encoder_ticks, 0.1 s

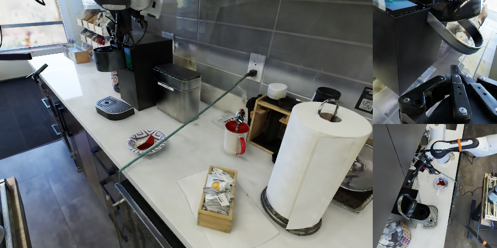R joints 16 15 1 -91 71 135 -24, 713 347 429, 37 83 -41, -20 51 84, 0. Camera 248 -577 540, 53 66 -54, 78 -62 1
2227,2215,2064,1009,2861,3580,1775,0

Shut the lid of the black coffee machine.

2250,2299,2068,1103,2845,3616,1809,0
